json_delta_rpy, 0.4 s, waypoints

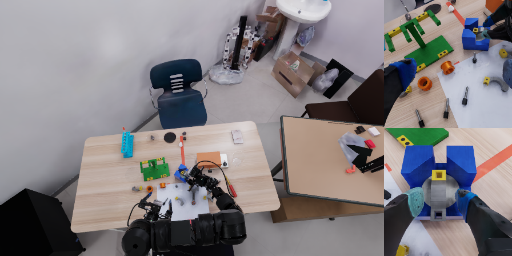R 331 -13 48, 52 69 -50, 80 -61 0, 35. L 187 122 189, 87 -31 -39, -41 -89 -21, 94. Camera -42 -37 1251, 50 -3 -87, -11 -99 -2

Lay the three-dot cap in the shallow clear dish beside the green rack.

{"right": {"position": {"x": 0.3, "y": -0.1, "z": 0.0}, "rotation": {"roll": -0.1, "pitch": -0.1, "yaw": -0.1}, "grip": 0.00}, "left": {"grip": 0.58}}
